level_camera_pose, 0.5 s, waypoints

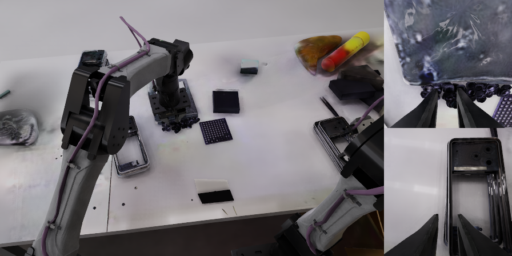R 393 648 390, -20 79 58, 96 2 29, 22. L -54 683 532, 3 100 1, 96 -3 28, 21. Camera 706, 0 81 59, 100 0 0
R598662348480579558596502529022 L486671383503600501596497528021

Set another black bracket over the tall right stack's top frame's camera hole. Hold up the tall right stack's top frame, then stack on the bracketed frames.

R598664347481579558596501530022 L487672383504600502596496528022
